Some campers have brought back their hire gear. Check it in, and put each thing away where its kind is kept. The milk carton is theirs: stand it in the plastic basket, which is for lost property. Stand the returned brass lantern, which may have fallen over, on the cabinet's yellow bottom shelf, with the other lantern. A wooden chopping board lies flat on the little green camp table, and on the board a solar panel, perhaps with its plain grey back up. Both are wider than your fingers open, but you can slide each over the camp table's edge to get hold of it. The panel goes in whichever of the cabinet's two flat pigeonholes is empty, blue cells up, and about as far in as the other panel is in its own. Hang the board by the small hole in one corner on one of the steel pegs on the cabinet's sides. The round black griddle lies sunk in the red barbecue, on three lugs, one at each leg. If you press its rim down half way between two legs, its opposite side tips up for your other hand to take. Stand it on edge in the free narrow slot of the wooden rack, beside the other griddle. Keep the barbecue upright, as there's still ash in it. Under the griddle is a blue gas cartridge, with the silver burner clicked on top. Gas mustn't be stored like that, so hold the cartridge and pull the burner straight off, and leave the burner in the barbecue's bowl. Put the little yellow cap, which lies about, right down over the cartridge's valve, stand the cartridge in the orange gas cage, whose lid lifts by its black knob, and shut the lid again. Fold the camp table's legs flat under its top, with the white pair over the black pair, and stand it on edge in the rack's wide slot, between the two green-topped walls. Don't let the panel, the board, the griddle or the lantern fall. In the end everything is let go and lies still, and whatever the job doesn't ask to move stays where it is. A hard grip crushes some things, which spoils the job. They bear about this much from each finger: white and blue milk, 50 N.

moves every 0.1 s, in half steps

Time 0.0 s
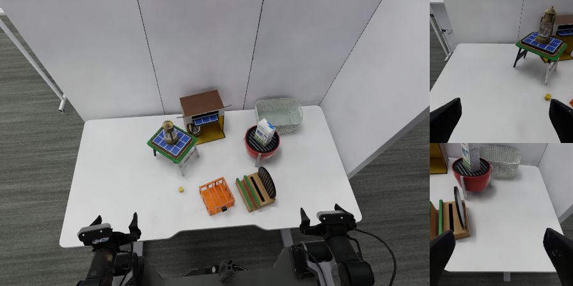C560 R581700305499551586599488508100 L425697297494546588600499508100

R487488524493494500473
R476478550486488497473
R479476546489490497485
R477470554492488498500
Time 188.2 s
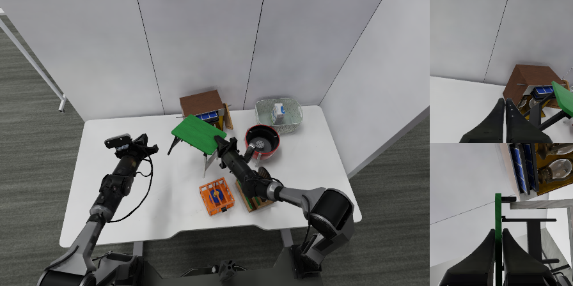C560 R501698369448510585475593474006 L439685364514534593595470497000

R491462508496494528495 L520496560518500484500
R487460510499494526495 L521498546514500484500
R484462512499496526495 L521500539513502487500
R482466513500496523495 L521504534512502488500
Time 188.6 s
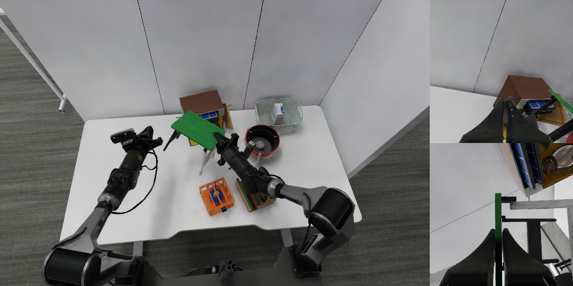C560 R500695371446508584466589470006 L443686371516525595593463494000

R482474513500496519495 L518504529510502489500
R484482512500496516495 L516502523508502493500
R485482509499496514495 L514500519508502493500
R486482508499496514495 L511502519506502494500
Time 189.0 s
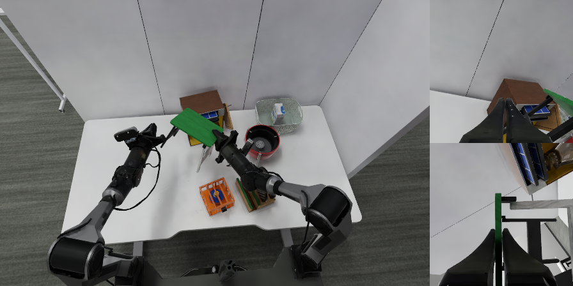C560 R498695373445507583462587468006 L445687375518521596591459492000

R486480508499496514495 L511504519506502494500
R486480508500496516495 L511504519506502494500
R487480506501498513495 L511502514505502497500
R488480503503498510495 L508500509
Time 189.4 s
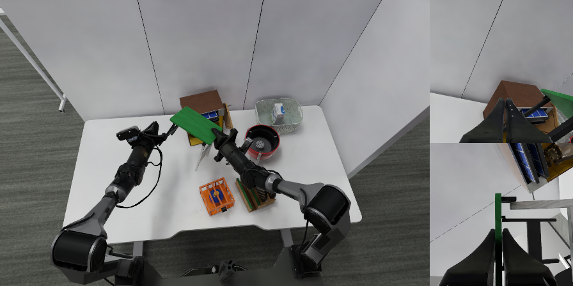C560 R498695374444507583459584465006 L446688377519519596590457491000

R490480499505498509495 L505498504
R490482499505498509495 L502498503
R492482498505498509495 L502500503
R492482498505498509495
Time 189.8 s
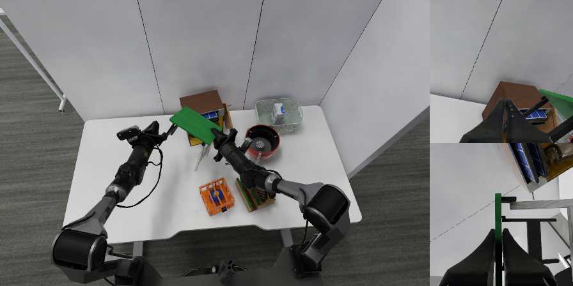C560 R497695374444506582459584465006 L446687377519518596590457490000

R493482500504500507495
R495484499503500505495
R497490499
hold
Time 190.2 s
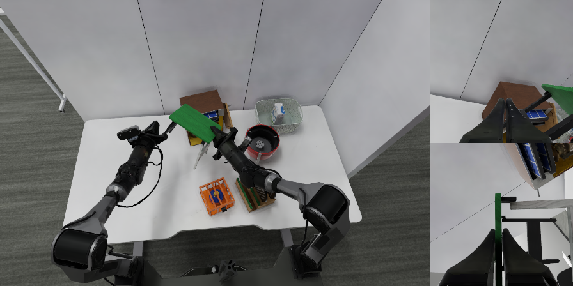C560 R497693375444504583457584467006 L447687378519518596590457490000

hold
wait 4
L513508494501500497500
L525516487
L536530474
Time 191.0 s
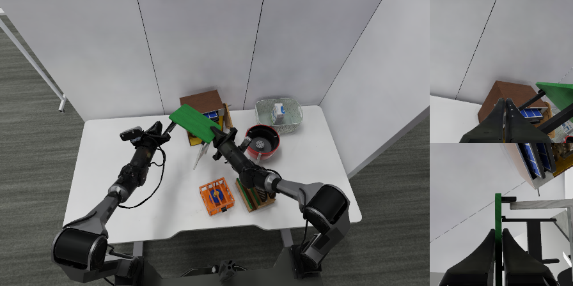C560 R497692375444504583457584467006 L450688377521516596589456488000

L541544463
L550542458496496500500
L557540456494496501500
L562530460494498501500
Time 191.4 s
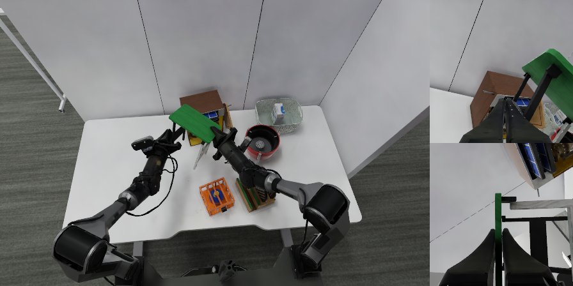C560 R497693375444504583457584467006 L459691371520515597588454489000

L566522462495498503500
L569510472495500503500
L573498477493500504500
L568478489495500503500
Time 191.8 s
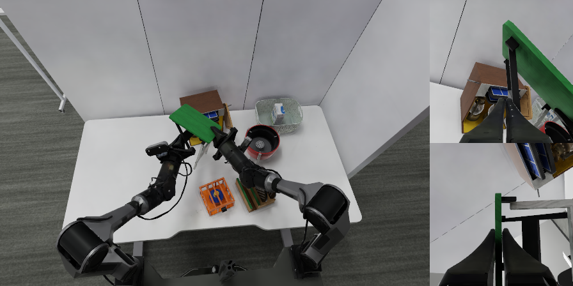C560 R497693375444504583456583467006 L471691366520516597588454490000

L565466496
L554458505
L546456507
L529472506
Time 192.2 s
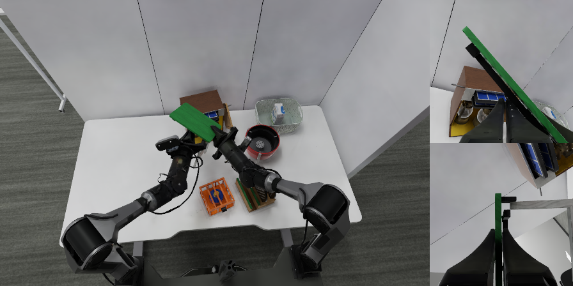C560 R497691375444502583454583467006 L479684368518516597589454491000

R499506498 L519490500
R497510495 L503522489
R497510495 L489546478
R497510495 L489548451
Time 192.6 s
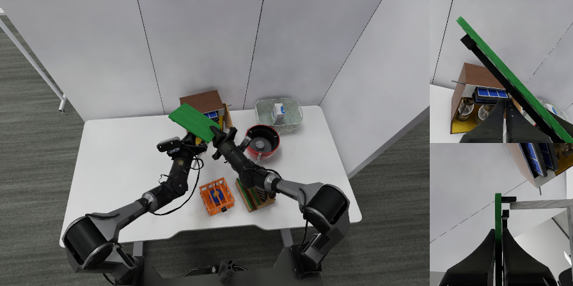C560 R496692374444503582456584467006 L479688366519518597589456491000

R503504501 L488536430502504499500
R505500504 L492516425505504497500
R505498504 L505510424504504495500
R504498502 L519510423502504496500
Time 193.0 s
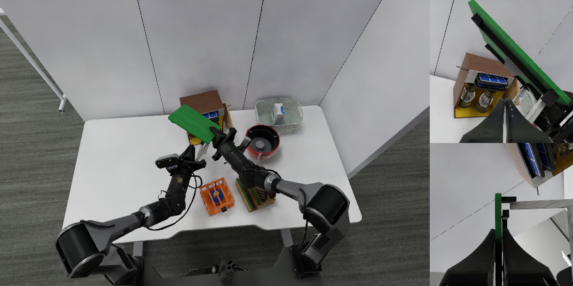C560 R496692374443504582457584467006 L480691354522516596588455487000

L524512424501504497500
L534528444
L545540466498496501500
L545546482497494502500
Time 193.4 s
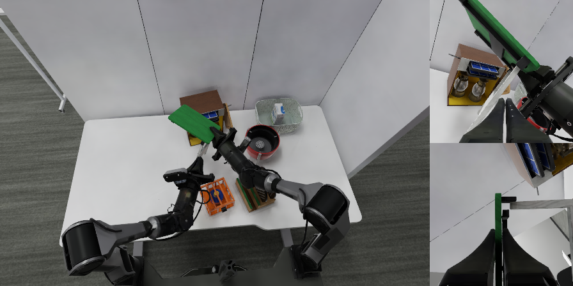C560 R496692374443504582457584466006 L487695345524515596588455485000

L541550510495494503500
L536552532495494503500
L512540539497494502500
L488526538
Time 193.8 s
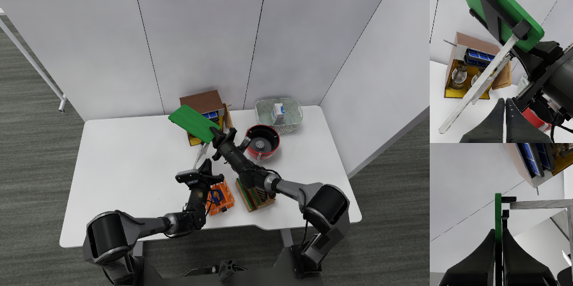C560 R496693374443504582457584466006 L492703349520517597589455489000

L456508539
L437502538
L427494537
L428482539
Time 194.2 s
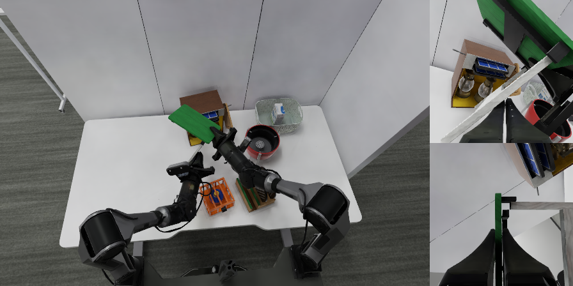C560 R496692374443504582457584466006 L484702355520516597589456489000

L434468545
L439458546
L454444547
L468428547
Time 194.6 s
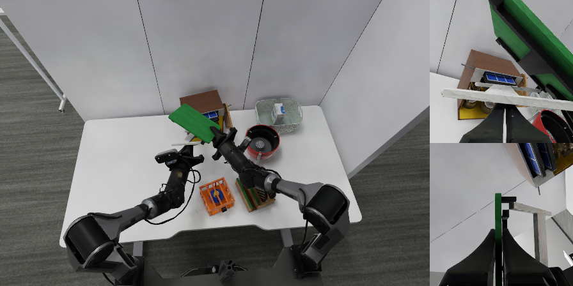C560 R496692374444503582456583467006 L476696363521518596589455490000

L487420543
L500416538
R496504498 L500440523
R497504499 L495466510
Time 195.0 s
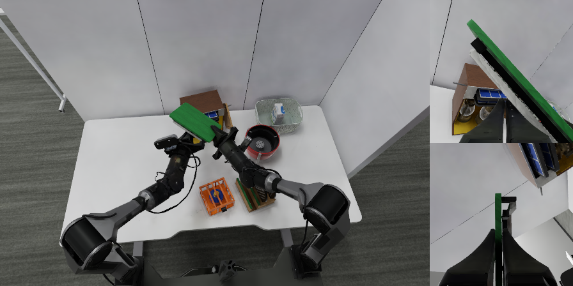C560 R497691375444502583455583467006 L477686368521519596589456490000

R497506499 L490482503
R496508498 L490482503
R496506498 L490482503
R496506498 L492482502
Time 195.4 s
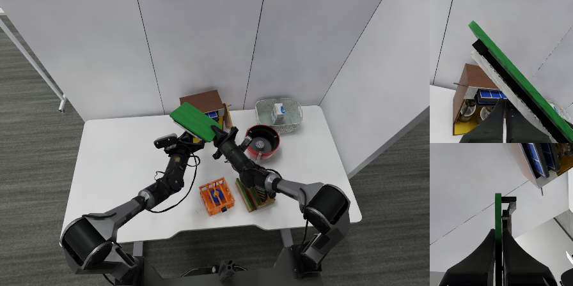C560 R497691375444502583455583467006 L477686369520519596589456490000

R496506498 L493484500
R496506498 L496484500
R496506498 L496486500
R498508497 L497490499
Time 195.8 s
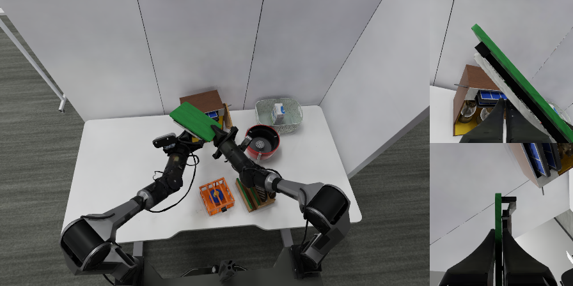C560 R497691375444502583454583468006 L476685369520519596589456490000

R499508498 L500492500
R499508498 L500494500
R499508498 L500494500
R499508498 L500494500
R499508498 L500494500
R499508498 L500496500
R499508498 L500496500
R499506498 L500496500
R499506498 L500496500
R499506498 L500496500
R499506498
R499506498
R499506498 L498496501
R499504498
R500504500
R500504500
R500504500
hold
L488522491
L475548482
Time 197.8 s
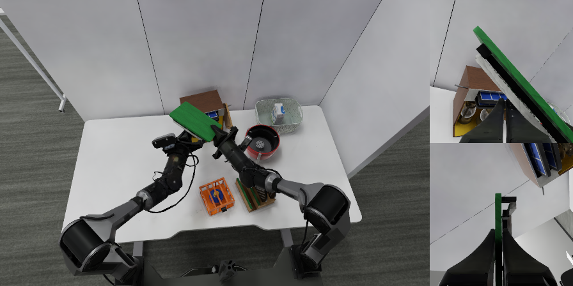C560 R497691375444503583456584467006 L475685368520517596589455490000

L476548484
R499496503 L467558476494504506500
R501486506502502508495 L451566466489506509500
R504484507502502508495 L444576462485508509500
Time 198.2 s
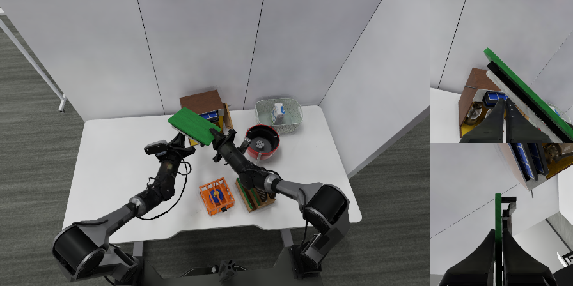C560 R496695374443507582461585465006 L468687365521513597589455487000

R505478509502504511495 L440576455478510513500
R507470508503504512495 L438576449469514519500
R507470508505504511495 L434574442462514523500
R506470506505504511495 L456574454466512518500
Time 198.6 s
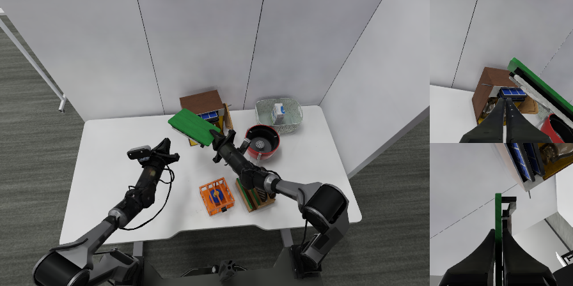C560 R496696374443507582460585465006 L457687359524518595591461485000

R505474501507500503495 L460574449465510519500
R504480495505498492495 L453572442461508521500
R505486490505496485495 L442568432459506525500
R504490491505496485495 L461570447463506520500
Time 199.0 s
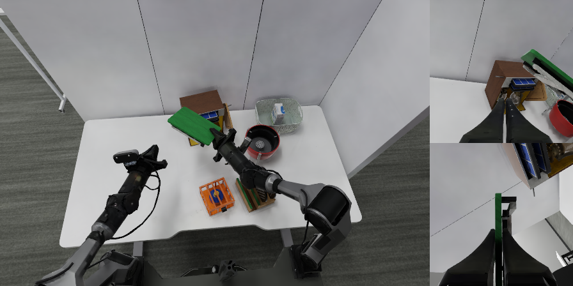C560 R496693373442506581462586466006 L448686351524527593593467486000

R505496490505494481495 L463570443463504520500
R507500484503492475495 L458566434462502523500
R509502480505490469495 L450560425459500525500
R507504484503492475495 L463560443464498517500
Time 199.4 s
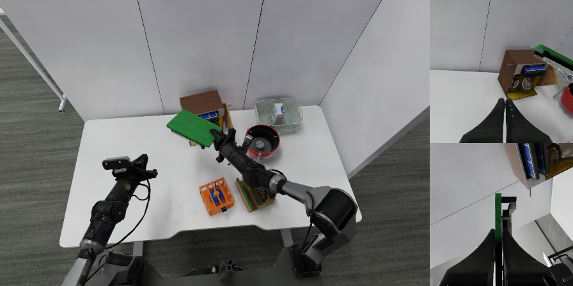C560 R497692371440511579472590467006 L441686342520538590597478488000

R508506483503490475495 L465556442464496517500
R510508482503490470495 L461552432462494518500
R513508478504490467495 L451548422460492522500
R510510482503492475495 L465552442463494516500
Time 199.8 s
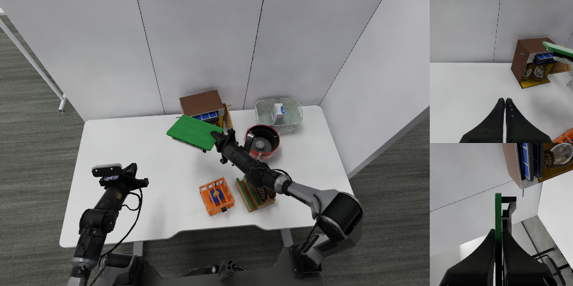C560 R498692369438518576486593467006 L434685333512546588599488493000

R510510482503492475495 L466552441464494515500
R512510481506490471495 L463548431464494517500
R514510477505488466495 L456546424461492521500
R517512474506486459495 L470548443464494515500
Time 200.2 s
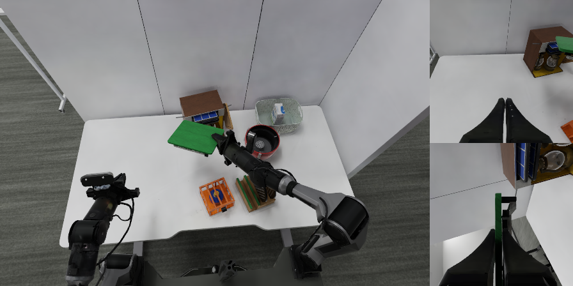C560 R499692366437524573501595469006 L427683324503553585600497499000

R520512471505484455495 L487552468469498507500
R524512469508482451495 L498554485475500501500
R524508469509482453495 L501552490478500499500
R524504469510480452495 L504552491478500499500
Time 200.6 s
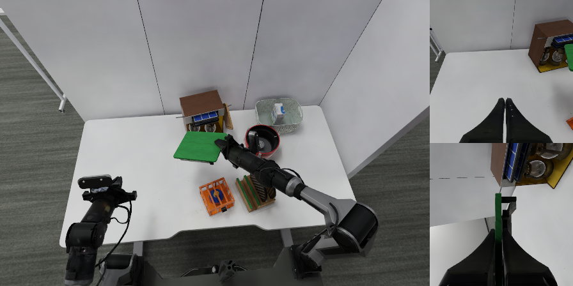C560 R502694361437538568527593474006 L426683322500556583600500500000

R526504470509480453495 L504552491478500499500
R529504471509480453495 L504548491480500498500
R532506471509480453495 L502536496486500499500
R532506471509478453495 L502522499492500498500
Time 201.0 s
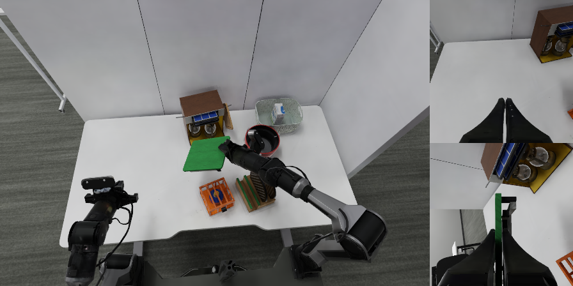C560 R506694356440550563551584482006 L426688321500562579600500500000

R532506471507478454495 L503510501
R534506472508478451495 L503504501
R536506471506478452495
R538508470506476452495
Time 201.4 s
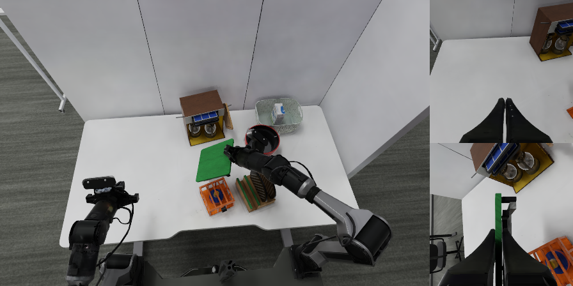C560 R511694352447562558572569493006 L426689321501563578600499500000

R538508470507476454495
R538508470507474454495
R541506471506476452495
R541506471506474452495
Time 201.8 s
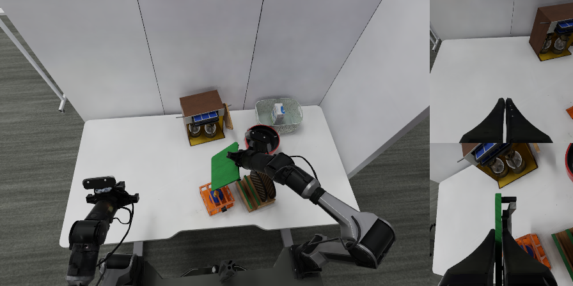C560 R516695349455571554586551505006 L426689321501563578600499500000

R542506470504474453495
R543508471504474453495
R543510471504474453495
R544514473503474451495
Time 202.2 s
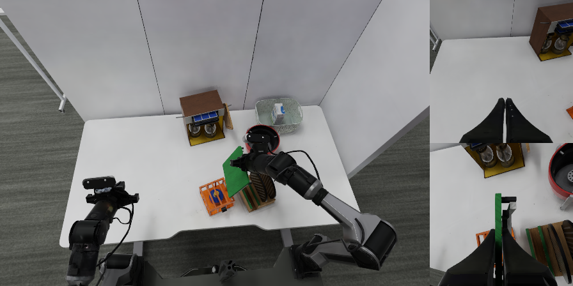C560 R521695345465579550594529519006 L426689321501563578600499500000

R547516474503474451495
R545528475501474452495
R542536477502476457495
R534530482501482467495
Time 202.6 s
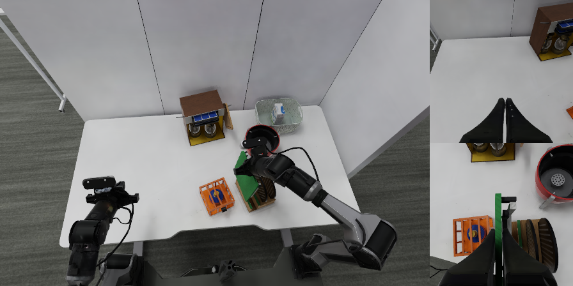C560 R526698342476584548594509532006 L426689321501563578600499500000

R527536486500490477495
R522538489498494485495
R518538491497496488495
R513532494498496489495
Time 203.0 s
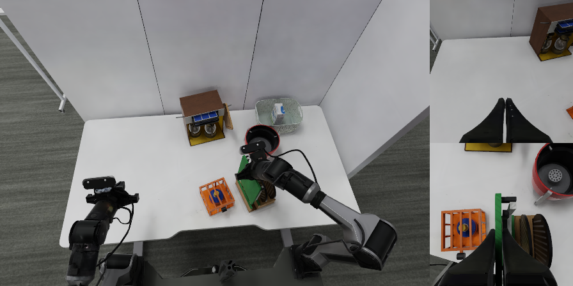C560 R528702341479586547594503535006 L426689321501563578600499500000

R511528495499496491495
R512528497499498491495
R511530495499498491495
R511528495499498491495
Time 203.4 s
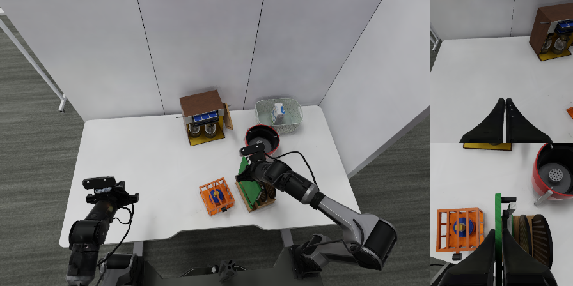C560 R528705341480586548593502536006 L426689321501563578600499500000

R511524495498498492495
R511520495498500492495
R511516495498500492495
R511516495498500492495
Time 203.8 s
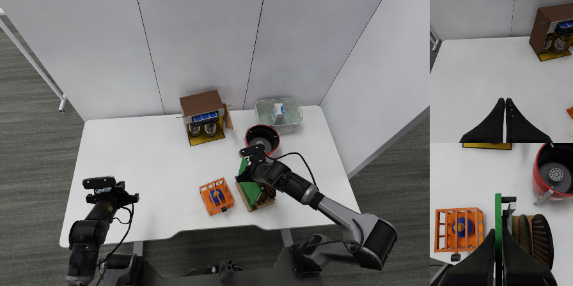C560 R528706341480586548593501536006 L426689321501563578600499500000

R511514495498500492495
R510514497498498492495
R509512495497500495495
R507510496
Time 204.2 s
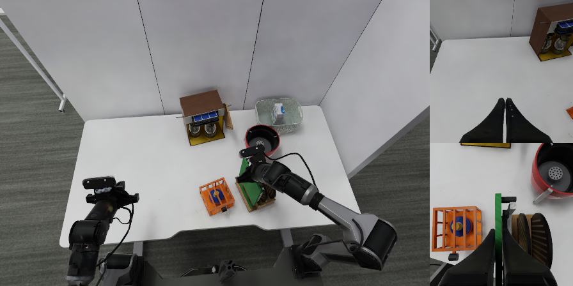C560 R529707340481586547593500536006 L426689321501563578600499500000

R505508497
R503504498
R502504499
R502502499
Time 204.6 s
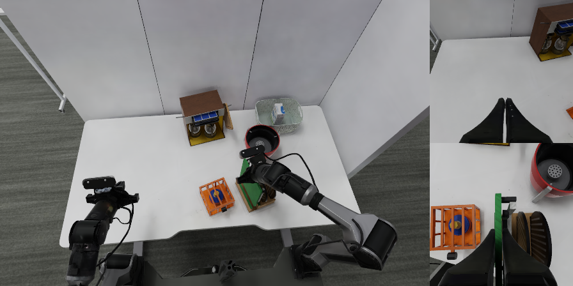C560 R529707340482586547593500536006 L426689321501563578600499500000

hold
hold
R498508501
R498514501501498502495
R497518502
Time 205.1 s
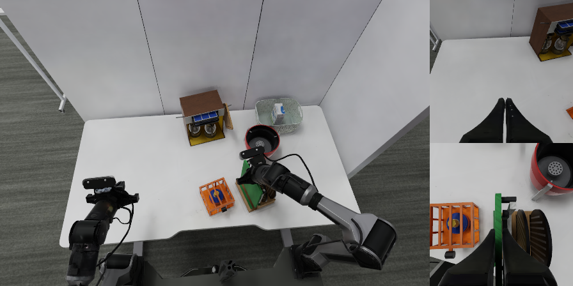C560 R530709340483587546593499536006 L426689321501563578600499500000

R495518503
R493508504
R493502504
R489498502
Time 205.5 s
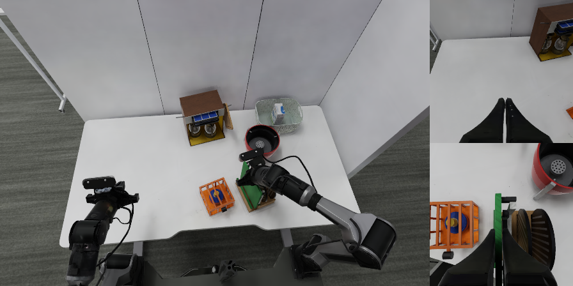C560 R530711339482587546593499537006 L426689321501563578600499500000

R484498500
R487498501
R489496502
R493502504
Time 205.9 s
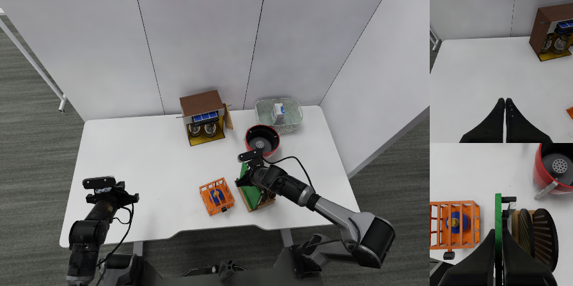C560 R529712339483587546593499537006 L426689321501563578600499500000

R493508504
R493510504
R496512505
R496514505
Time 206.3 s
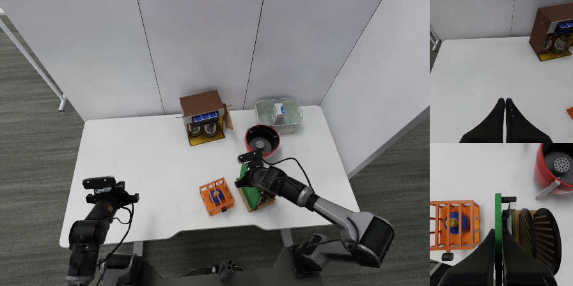C560 R529714339482587546593499537006 L426689321501563578600499500000

R496514505
R495508503
R493502504
R495498503
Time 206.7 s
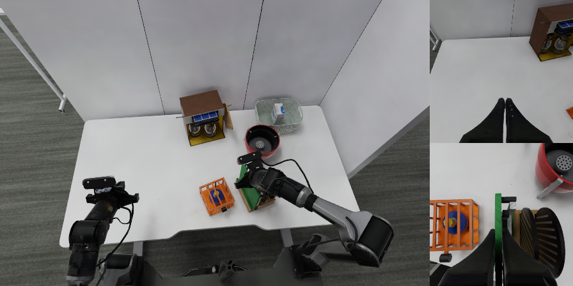C560 R529716339482587546593499537006 L426689321501563578600499500000

R496496505
R496496505
R495496503
R495498503
R497498502
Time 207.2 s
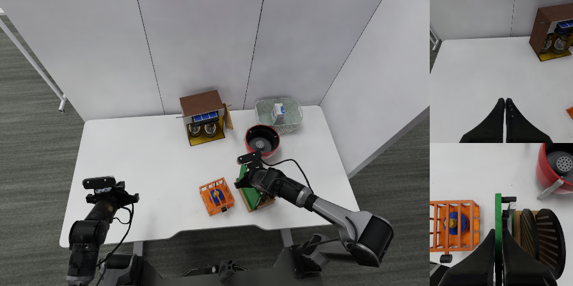C560 R528716339482587547593499537006 L426689321501563578600499500000

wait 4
R498512501 L500500500500500500540
R499526503 L500498500500500500540
R501534502 L500500500500500500538
R503536501 L500498500500500500518
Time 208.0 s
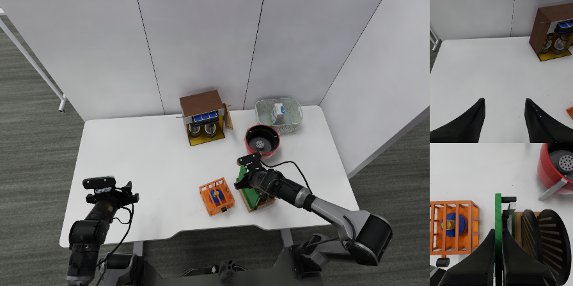C560 R528719340481586547593500538006 L426689321501563578600499500046

R505530501 L500500500500500500506
R505526501
R505516501
R506510499
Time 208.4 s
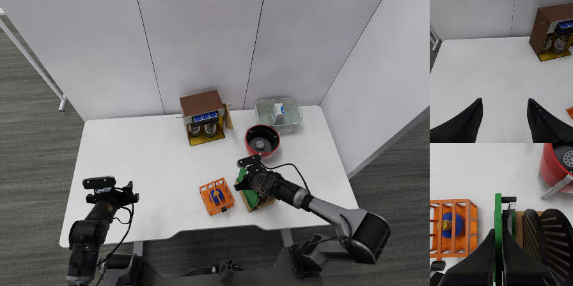C560 R528722340480586547593501538006 L426689321501563578600499500049

R506504499
R506504499
R506504499498502497521
R506504499499502498521
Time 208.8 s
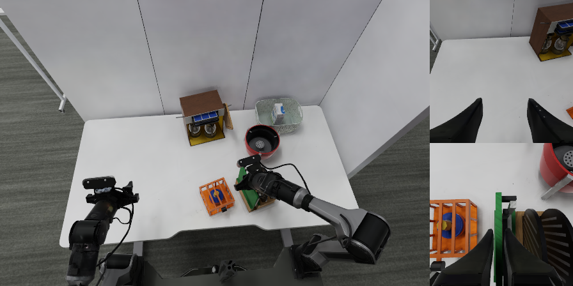C560 R528723340480586547593501538018 L426689321501563578600499500049

R506504499499500498515
R506504499
R505504497
R503504498
R503504498
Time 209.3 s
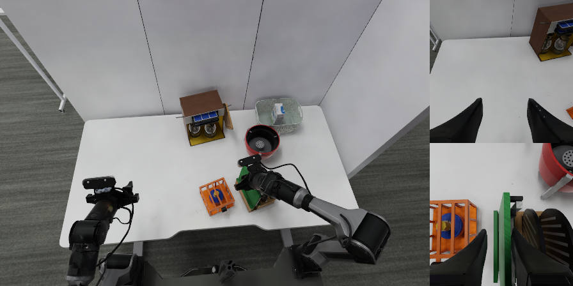C560 R529723340480586547593501537026 L426689321501563578600499500049

R503502498
hold
R505480485
R509458473
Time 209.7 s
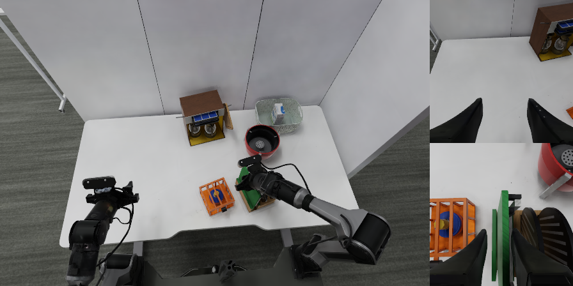C560 R530722340482586547593499537026 L426689321501563578600499500049

R517438466
R520424464
R538426474506504506500
R555432483509508506500
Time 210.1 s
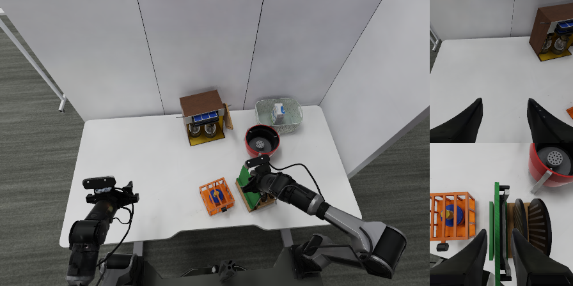C560 R535712335482585549593499536026 L426689321501563578600499500049

R557442489510508508500
R566452493511510507500
R574460495511510507500
R574464495511510507500
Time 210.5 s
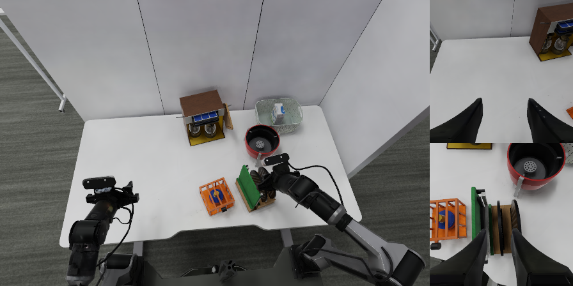C560 R546703335481581556595501531026 L426689321501563578600499500049

R574464495514512508500
R575464492518514506500
R575466492518514506500
R572466491519516505500
